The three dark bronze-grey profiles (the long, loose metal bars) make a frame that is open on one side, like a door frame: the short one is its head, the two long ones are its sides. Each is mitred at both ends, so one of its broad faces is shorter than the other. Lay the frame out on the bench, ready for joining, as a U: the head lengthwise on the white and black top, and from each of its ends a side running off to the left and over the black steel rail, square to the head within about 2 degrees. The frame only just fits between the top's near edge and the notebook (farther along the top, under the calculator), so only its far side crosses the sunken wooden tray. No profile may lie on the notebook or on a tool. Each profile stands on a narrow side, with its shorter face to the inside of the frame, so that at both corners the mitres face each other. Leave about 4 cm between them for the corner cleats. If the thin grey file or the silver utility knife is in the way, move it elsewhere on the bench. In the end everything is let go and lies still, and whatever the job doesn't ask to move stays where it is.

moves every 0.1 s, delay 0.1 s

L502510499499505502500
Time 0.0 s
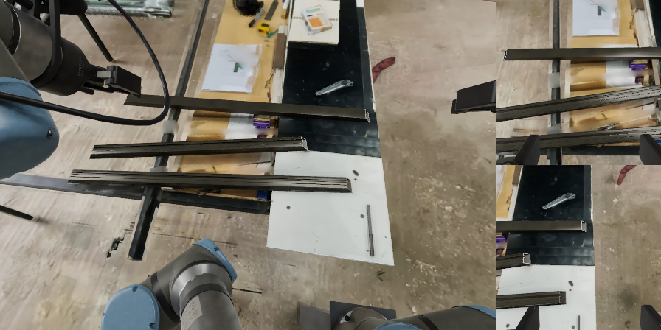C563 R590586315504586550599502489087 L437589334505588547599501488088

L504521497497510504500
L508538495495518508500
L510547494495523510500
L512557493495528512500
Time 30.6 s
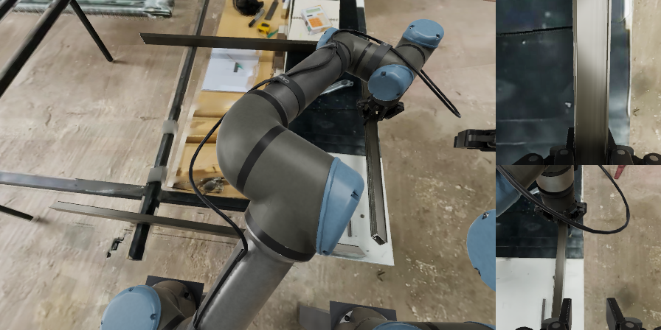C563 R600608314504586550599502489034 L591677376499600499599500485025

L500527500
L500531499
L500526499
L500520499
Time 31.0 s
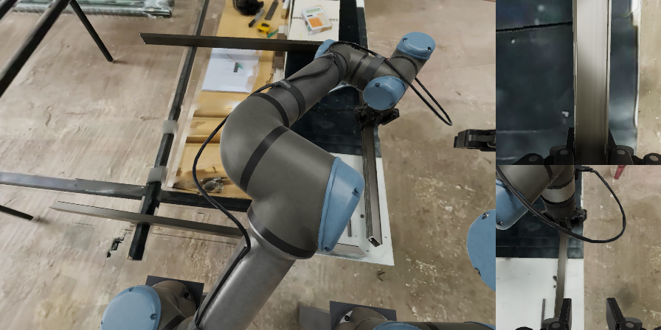C563 R600608314504586550599502489034 L591686376500600499599500485025

L500510499500500500526
L500506499500500500526
L500502499500500500526
L500501499500500500518
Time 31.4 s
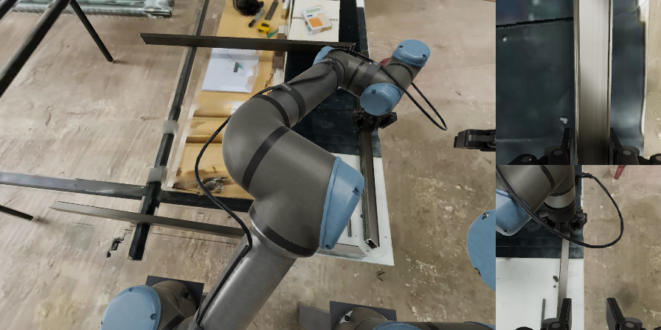C563 R600608314504586550599502489034 L591690376500600499599500485039

L500501499500500500505
hold
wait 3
L500489500
L500478500
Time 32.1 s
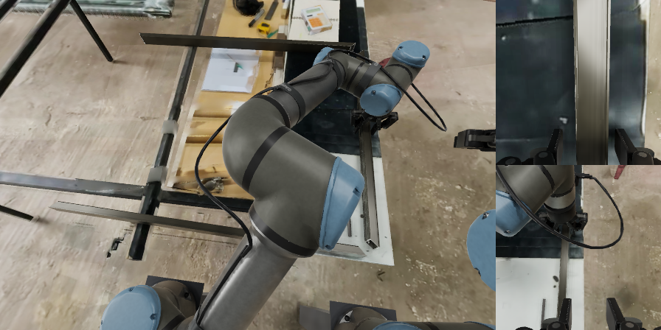C563 R600608314504586550599502489034 L591690375500600499599500485050

L500458500
L501447501
L501442501
L500446501
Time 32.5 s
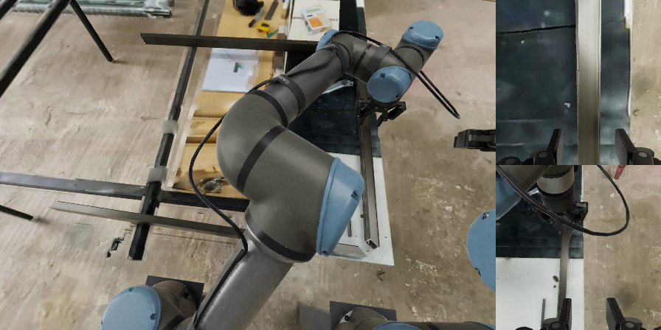C563 R600608314504586550599502489034 L591675375500600499599500485050

L500458500
L500468500
L500484501
L500492501
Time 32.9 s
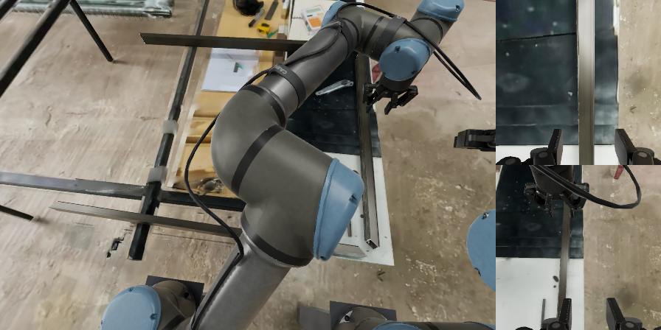C563 R600608314504586550599502489034 L591661375500600499599500485050

hold
hold
hold
hold
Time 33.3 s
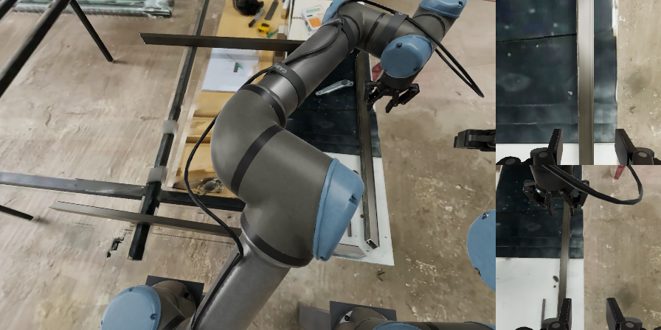C563 R600608314504586550599502489034 L592660376500600499599500485050

hold
hold
hold
hold
